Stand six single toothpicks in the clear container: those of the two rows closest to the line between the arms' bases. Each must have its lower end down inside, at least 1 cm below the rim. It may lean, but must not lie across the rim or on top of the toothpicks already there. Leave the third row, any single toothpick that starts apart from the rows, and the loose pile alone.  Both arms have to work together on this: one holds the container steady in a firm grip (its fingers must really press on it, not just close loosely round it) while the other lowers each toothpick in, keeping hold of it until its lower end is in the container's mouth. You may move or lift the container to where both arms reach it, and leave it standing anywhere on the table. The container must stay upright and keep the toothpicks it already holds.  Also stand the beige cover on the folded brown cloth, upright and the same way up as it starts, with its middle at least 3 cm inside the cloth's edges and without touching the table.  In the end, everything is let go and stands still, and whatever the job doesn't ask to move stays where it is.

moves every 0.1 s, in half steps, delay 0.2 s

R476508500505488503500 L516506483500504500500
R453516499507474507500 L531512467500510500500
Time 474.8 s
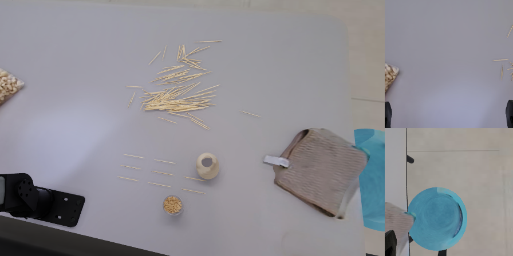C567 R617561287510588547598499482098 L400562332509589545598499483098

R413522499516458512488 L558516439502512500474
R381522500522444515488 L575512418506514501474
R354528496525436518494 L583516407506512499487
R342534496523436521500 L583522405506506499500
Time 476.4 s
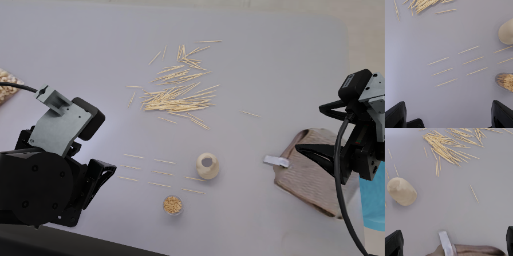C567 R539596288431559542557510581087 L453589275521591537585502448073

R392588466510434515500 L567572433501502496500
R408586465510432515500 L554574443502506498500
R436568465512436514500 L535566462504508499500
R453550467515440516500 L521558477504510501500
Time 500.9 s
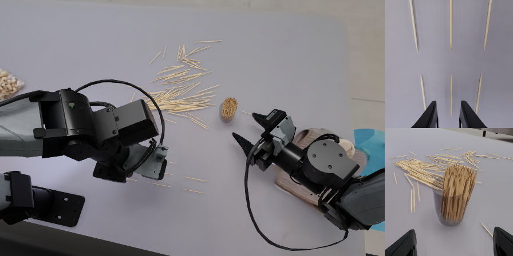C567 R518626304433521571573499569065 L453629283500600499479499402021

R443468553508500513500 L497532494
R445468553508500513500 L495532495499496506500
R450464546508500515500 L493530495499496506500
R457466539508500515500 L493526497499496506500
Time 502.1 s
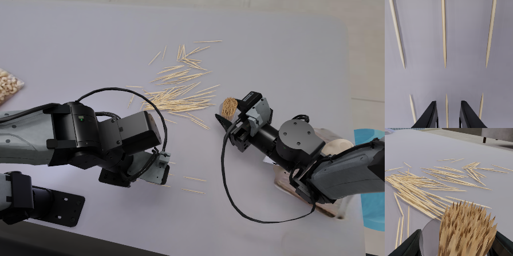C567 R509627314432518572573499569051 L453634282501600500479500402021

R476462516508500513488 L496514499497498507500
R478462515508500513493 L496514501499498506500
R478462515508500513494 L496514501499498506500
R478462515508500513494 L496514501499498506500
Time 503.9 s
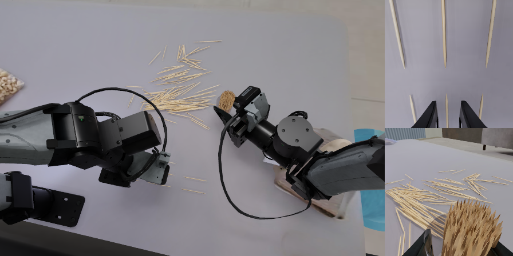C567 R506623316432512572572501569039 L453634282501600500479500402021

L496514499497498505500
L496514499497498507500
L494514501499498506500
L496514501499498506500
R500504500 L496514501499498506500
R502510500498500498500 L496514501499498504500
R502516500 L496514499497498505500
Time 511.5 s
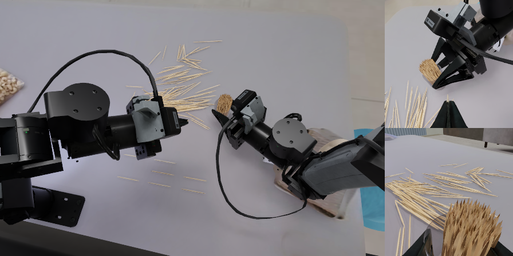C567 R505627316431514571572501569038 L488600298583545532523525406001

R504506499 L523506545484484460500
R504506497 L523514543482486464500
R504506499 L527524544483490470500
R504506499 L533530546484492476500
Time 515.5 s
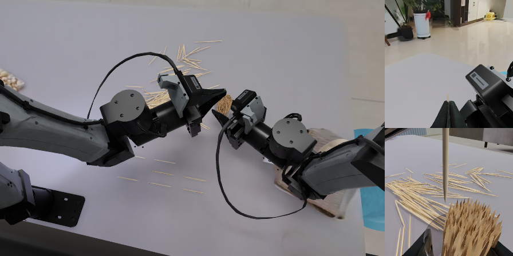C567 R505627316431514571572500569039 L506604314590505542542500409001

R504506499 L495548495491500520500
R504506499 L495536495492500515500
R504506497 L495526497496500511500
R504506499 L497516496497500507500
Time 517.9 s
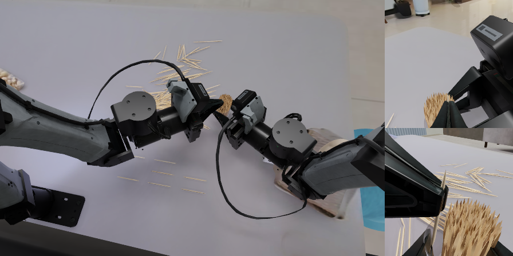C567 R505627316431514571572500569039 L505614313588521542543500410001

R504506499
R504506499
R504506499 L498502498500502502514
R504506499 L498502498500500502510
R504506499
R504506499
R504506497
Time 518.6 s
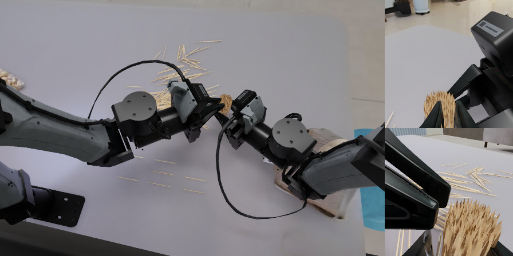C567 R505627316431514571572500569039 L505615313588522542543500410012

R504506497
R504506499 L491480497501502496500
R504506499 L485464494503502493500
R504506499 L469456482502502498500
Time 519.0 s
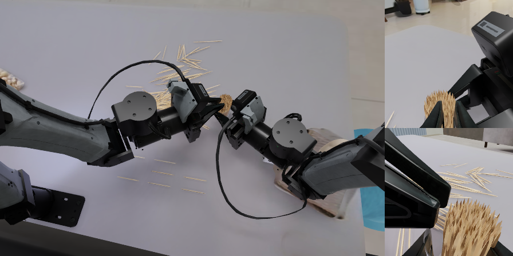C567 R505627316431514571572500569039 L505615313588522542543500410012

R504506499 L458444478500502502500
R504506499 L447450468498502510500
R504506499 L442456462496504517500
R504506499 L445470454500510526509
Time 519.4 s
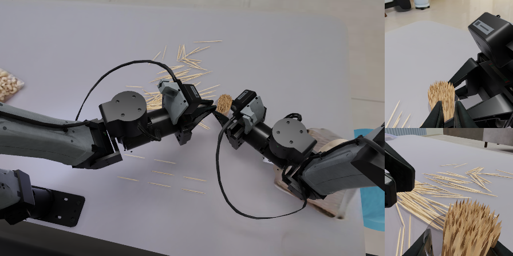C567 R505627316431514571572500569039 L498612310586529541543500410012

R504506499 L452478447503516532509
R504506499 L451494432504524542505
R504506499 L451500429507530547500
R504506499 L449492427509536549500
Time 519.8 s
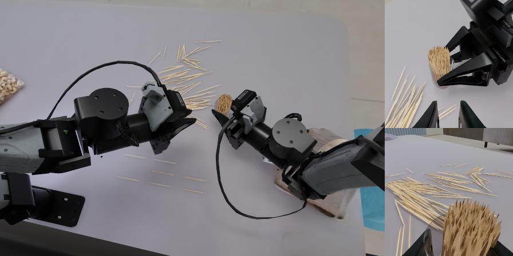C567 R505627316431514571572500569039 L485614301577554534538505408020

R504506499 L449478431511540547500
R504506499 L441486432507544549500
R504506499 L438500435504546554500
R504506499 L435516441498546557500
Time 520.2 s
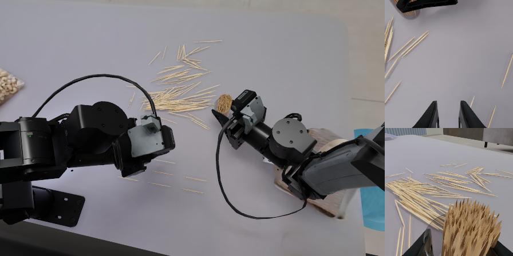C567 R505627316431514571572500569039 L472620289557579521519511403020

R504506499 L436526449494544557500
R504506499 L454534462494538552500
R504506499 L471540470493534546500
R504506499 L489534483493524531500
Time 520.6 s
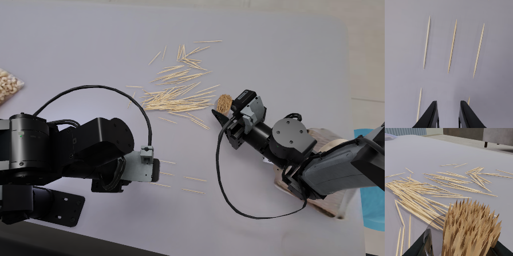C567 R505627316431514571572500569039 L454628278519598505491507401020

R504506497 L499530490495514521500
R504506499 L505520495496508513500
R504506499 L506516497497506509500
R504506499 L508508497497506505500
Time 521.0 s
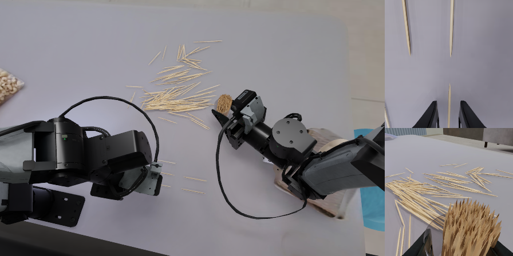C567 R505627316431514571572500569039 L450634276502600501483501401020

R504506499 L508508497
R504506499 L506508497
R504506499 L506508497
R504506499 L506508497
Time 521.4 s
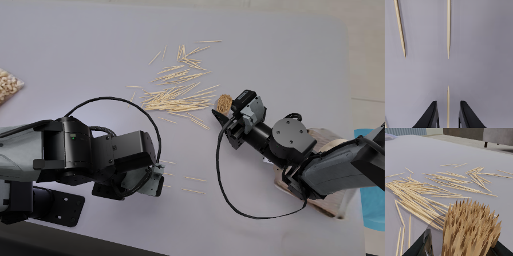C567 R505627316431514571572500569039 L450634276499600500481500402020

R504506499 L506508497
R504506497 L506508497
R504506499 L506508497
R504506499 L506508497498502500495
R504506499 L506508497498502500495
R504506499 L506508497500502500495
R504506499 L506508497500502500495
R504506499 L506508499500502502495
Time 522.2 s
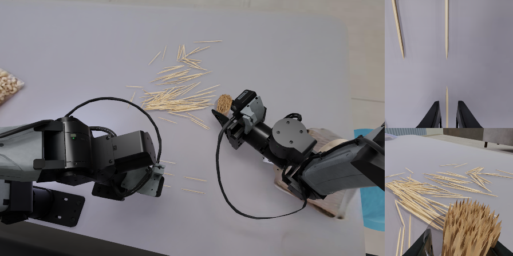C567 R505627316431514571572500569038 L450634275499600499481499402015

R504506499 L504508499498502502495
R504506499 L504508499500502502495
R504506499 L504508499500502502495
R504506499 L502508500
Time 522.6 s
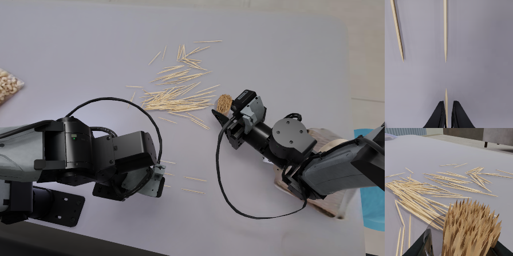C567 R505627316431514571572500569038 L451634275500600499481499402005

R504506499 L502508500
R504506499 L500508500
R504506499 L500508500
R504506499 L500508500
R504506499 L500508500
R504506499 L500508500
R504506499 L502508500
R504506499 L500508500
R504506499 L500508500
R504506499 L500508500
R504506499 L502508500
R504506499 L508494501501502494505
R504506499 L514480502504502487505
R504506499 L527458506506500473505
R504506499 L538438510508498460505
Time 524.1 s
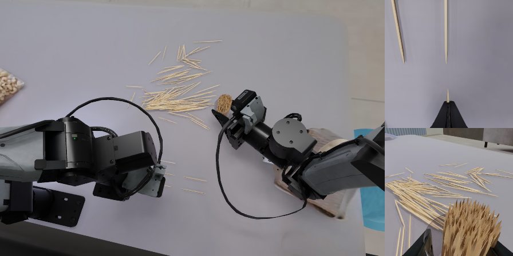C567 R505627316431514571572500569038 L451634275500600499481499402001

R504506499 L558428520512492446505
R504506499 L571428526513488437500
R504506499 L578430533512482433500
R504506499 L579432541508476434500
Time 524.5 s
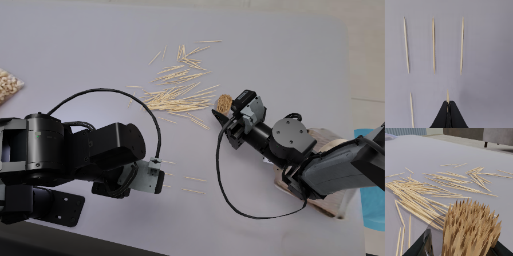C567 R505627316431514571572500569038 L461623278529595507484512402002

R504506499 L576442549505472437500
R504506499 L575450555503470439500
R504506499 L567458557499472441500
R504506497 L564462559497472442500
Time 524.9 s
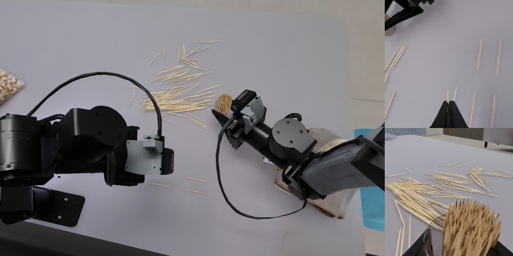C567 R505627316431514571572500569038 L476613285561577517500521402002

R504506499 L551472559494474446500
R504506499 L543478558492476449500
R504506499 L535480555491478451500
R504506499 L528484552491480453500
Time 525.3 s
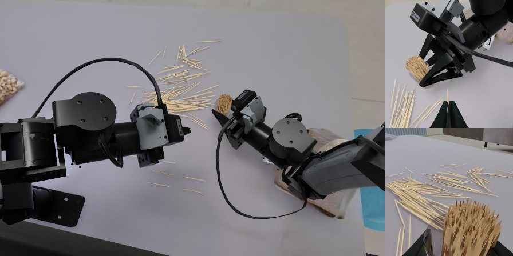C567 R505627316431514571572500569038 L490602296585543531524519405002

R504506499 L520494550490484459500
R504506499 L517500548490486461500
R504506499 L521510545491488467500
R504506499 L527520543492492473500
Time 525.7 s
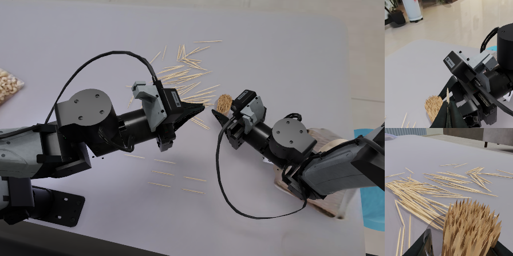C567 R505627316431514571572500569038 L496596304591519538536511407002

R504506499 L528528540493494481500
R504506499 L534522537497496482500
R504506499 L537510531500498484500
R504506499 L536510527500498490500
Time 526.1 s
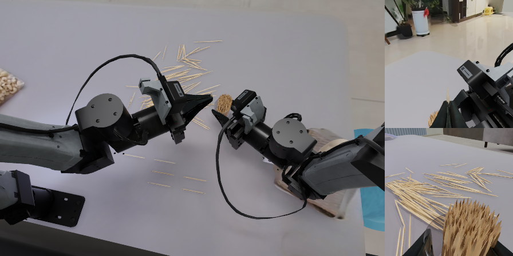C567 R505627316431514571572500569038 L501601310591505542542502409002

R504506499 L528508522499498494500
R504506497 L523500521
R504506499 L517490518501498494500
R504506499 L510486515501498494500
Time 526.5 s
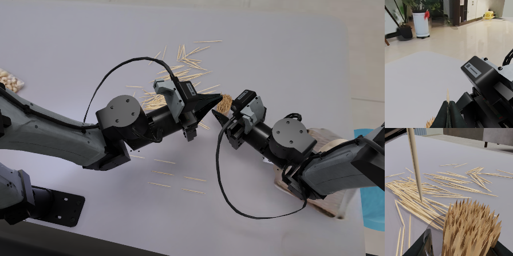C567 R505627316431514571572500569038 L505605312591505542542501409002

R504506499 L508484513501498494500
R504506499 L506486513
R504506499 L506486513501498494500
R504506499 L506486513
R504506499 L506486513
R504506499 L506486513
R504506499 L506486513
R504506499 L505490509
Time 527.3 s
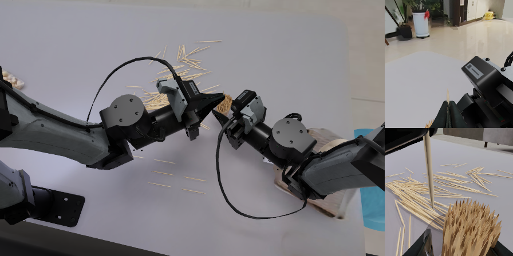C567 R505627316431514571572500569038 L506605313591504542542500409002

R504506499 L503494506
R504506499
R504506499
R504506499
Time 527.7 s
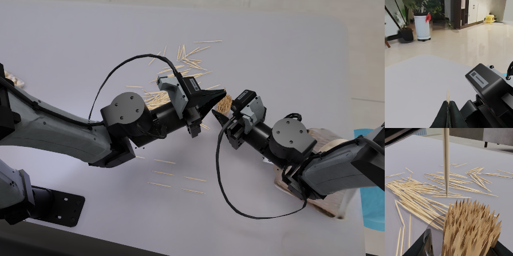C567 R505627316431514571572500569038 L506604314590502543543500410002

R504506499
R504506499 L500510500499500504500
R504506499 L500524498495500509500
R504506499 L500538498494500515500
R504506499 L497546496492502517500
R504506499 L497544496492502517500
R504506499 L495540497492500517500
R504506499 L495538495492500515500
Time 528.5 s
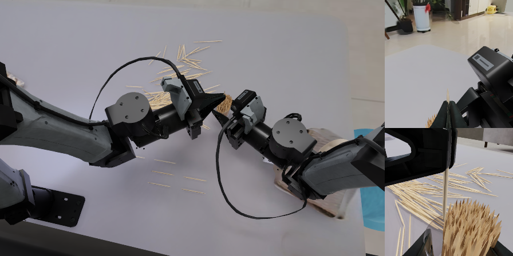C567 R505627316431514571572500569038 L506609314590509542543500410002

R504506499 L491540493492500515500
R504506499 L489536494494502513500
R504506499 L491530493496502511500
R504506499 L491520493497500509508
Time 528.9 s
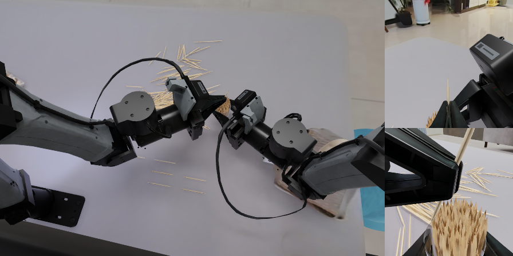C567 R505627316431514571572500569038 L507613314589516542543499410002

R504506499 L491520493497500509508
R504506499 L493516493499500506505
R504506499 L493512493
R504506499 L493512493
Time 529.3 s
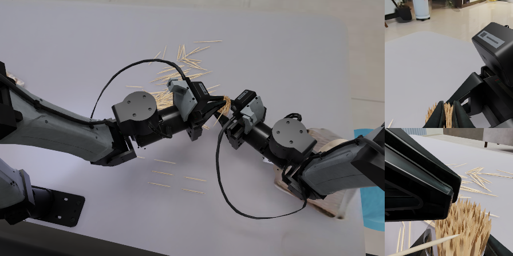C567 R505627316431514571572500569038 L506613314589517542543499410009

R504506499 L493514493
R504506499 L486496490500502502500
R504506499 L480480487502502498500
R504506499 L462470477498502502500
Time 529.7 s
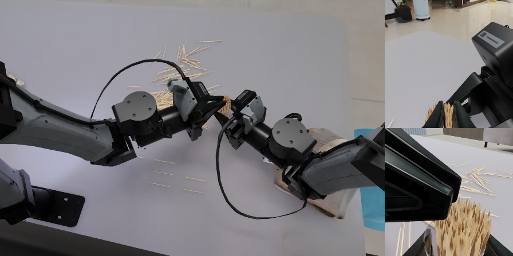C567 R505627316431514571572500569038 L506613314589517542543499410010

R504506499 L447458472497502509500
R504506499 L437456461496502517500
R504506499 L433464456495504521500
R504506499 L443484446497510533511
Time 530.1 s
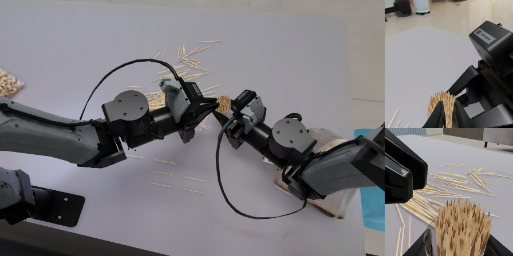C567 R505627316431514571572500569038 L500610311588525541543499410010

R504506499 L458498438498516541511
R504506499 L471510431502526552505
R504506499 L485502427504532554500
R504506499 L487492427506540556500
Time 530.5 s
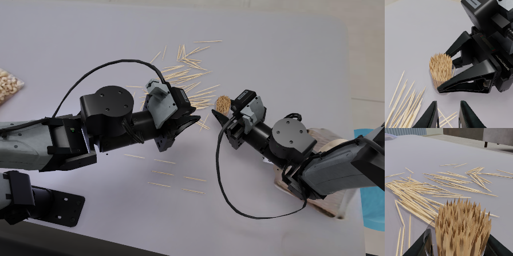C567 R505627316431514571572500569038 L489615303577554534539503408020

R504506497 L482492424505544558500
R504506499 L474506423501548563500
R504506499 L468520424500550567500
R504506499 L463542431497550571500
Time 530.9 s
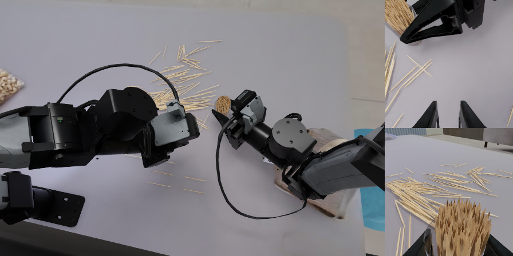C567 R505627316431514571572500569038 L484618293557580520520510403020

R504506499 L458554436493548572500
R504506499 L474554451492542556500
R504506499 L488554461494536543500
R504506499 L492546473496526529500
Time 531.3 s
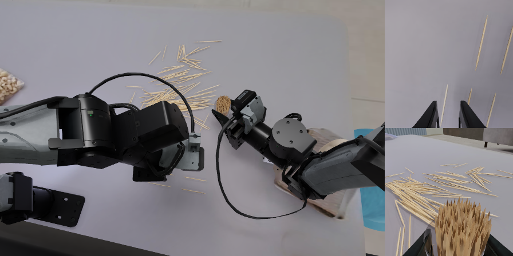C567 R505627316431514571572500569038 L476627282516599504492505400020

R504506499 L489540479497518523500
R504506499 L490528485496512515500
R504506499 L490524485498510512500
R504506497 L492514485497508509500
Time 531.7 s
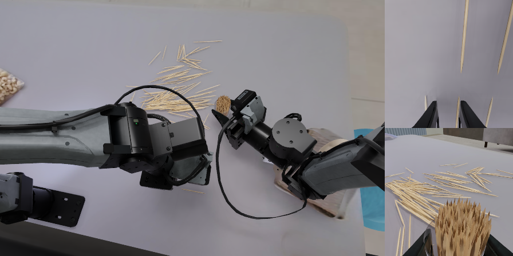C567 R505627316431514571572500569038 L475634280503600501484501401020

R504506499 L490514485499508508500
R504506499 L490514485499508506500
R504506499 L490514485499508506500
R504506499 L488514486497508507500
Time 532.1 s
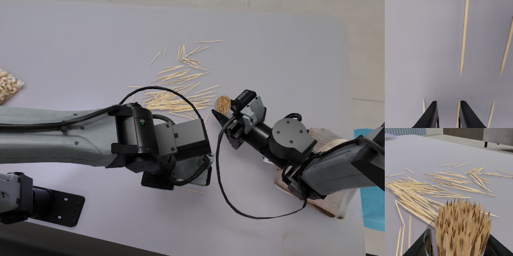C567 R505627316431514571572500569038 L475634280502600500484500401020

R504506499 L488514486497508507500
R504506499 L488514486499508506500
R504506497 L488514486499508506500
R504506499 L488514488499506508495
R504506499 L488514486499508506495
R504506499 L488512488499506506495
R504506499 L488512488499506506495
R504506499 L488514488499506506495
R504506499 L488512488499506506495
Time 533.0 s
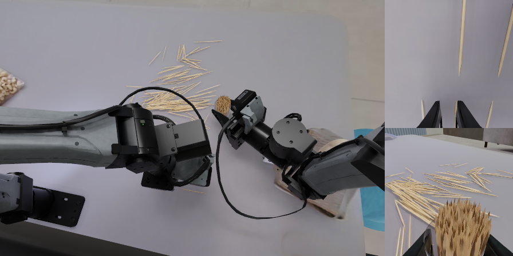C567 R505627316431514571572500569038 L475634280501600500483500401014

R504506499 L488512488499506506495
R504506499 L488512488499506506495
R504506499 L488512490499506506500
R504506499 L488512490499506506500
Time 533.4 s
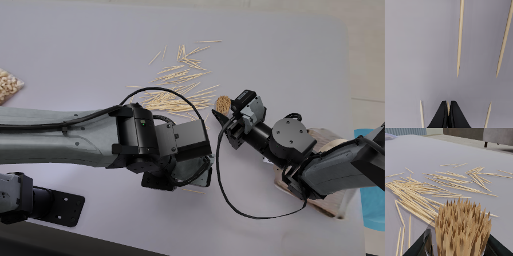C567 R505627316431514571572500569038 L475634279502600499483499401003

R504506499 L488512490499506506500
R504506499 L488512490499506506500
R504506499 L488512490499506506500
R504506499 L488512490499506506500
R504506499 L488512490499506506500
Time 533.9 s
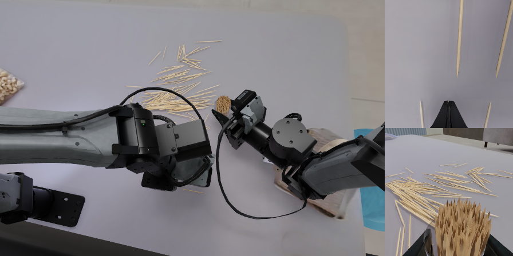C567 R505627316431514571572500569038 L475634279502600499483499401001

R504506499 L489512492499504506500
R504506499 L489512492499504506500
R504506499 L489512492499504506500
R504506499 L489512492499504506500
R504506499 L489512492499504506500
R504506499 L493498493500504502505
R504506499 L499484492501504496505
R504506499 L506464497504502485505
R504506499 L512442500504500475505
R504506499 L530420512508494456505
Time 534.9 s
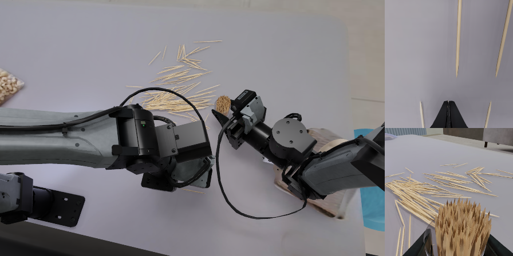C567 R505627316431514571572500569038 L475634279502600500482500402001

R504506499 L539410520510488444500
R504506499 L543414530509480438500
R504506499 L538420539509474436500
R504506499 L536426549506470434500
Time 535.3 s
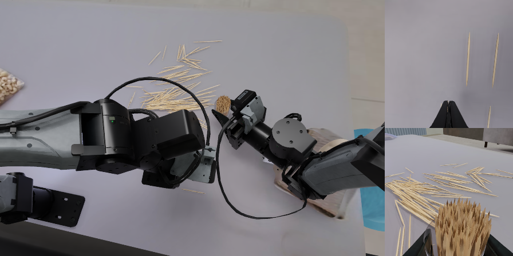C567 R505627316431514571572500569038 L483624282527596506484510402002

R504506499 L532430552504468433500
R504506499 L527434557500468433500
R504506499 L519436558498470434500
R504506499 L508438555498472436500
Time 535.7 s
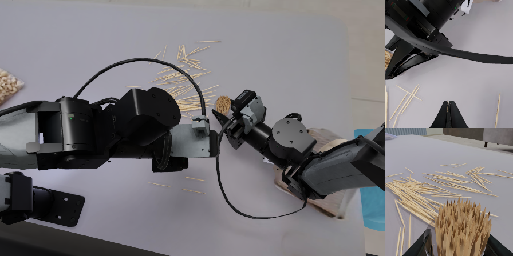C567 R505627316431514571572500569038 L494611290563576518504519402002

R504506499 L504438552496474436500
R504506499 L497448549495478440500
R504506499 L491458548494480444500
R504506499 L490482544491484455500
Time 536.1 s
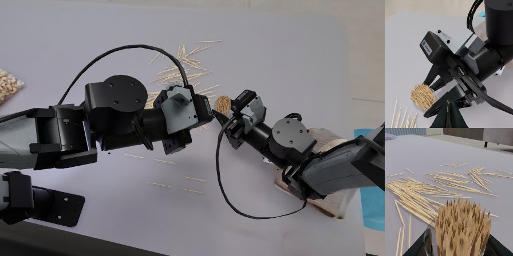C567 R505627316431514571572500569038 L500598302586538533529516406002

R504506499 L494504541490488463500
R504506499 L506518542491492469500
R504506499 L517522544492494473500
R504506499 L523532535493498481500
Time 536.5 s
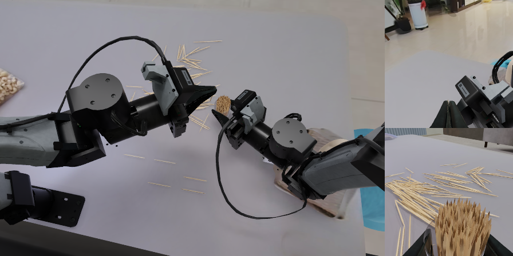C567 R505627316431514571572500569038 L502592311590510542541507409002

R504506497 L529526530495500482500
R504506499 L534512523498502486500
R504506499 L534506521499502490500
R504506499 L525502517499502494500
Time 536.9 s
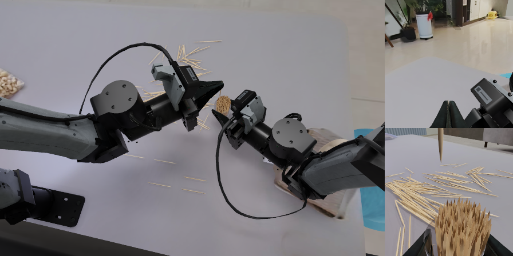C567 R505627316431514571572500569038 L506599316590504543543502410002

R504506499 L520496513
R504506499 L511488508
R504506499 L507482505
R504506499 L503480504
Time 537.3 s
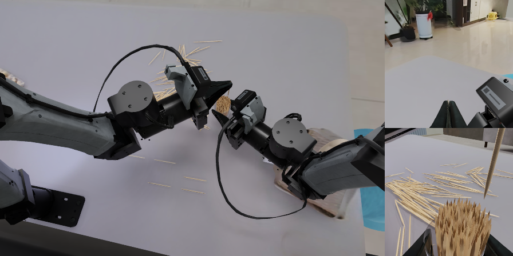C567 R505627316431514571572500569038 L510603318590504544544501410002

R504506499 L503480504
R504506497 L503480504
R504506499 L503484504
R504506499 L500488502
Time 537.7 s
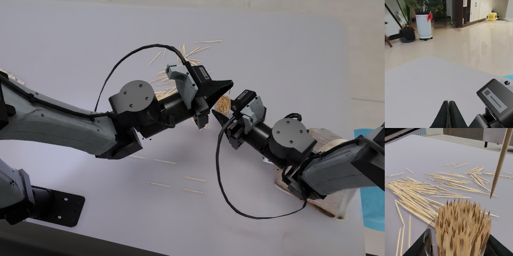C567 R505627316431514571572500569038 L510602318590503543543501410002

R504506499 L500488502
R504506499 L500490502
R504506497 L500490502
R504506497 L500490500
R504506499 L500490500
R504506499 L500490502
R504506497 L500490500
R504506499 L500490500
R504506499 L500490500
R504506499 L500490500
R504506499 L500490500
R504506499 L500490502
R504506499 L500490502
R504506499 L500490502
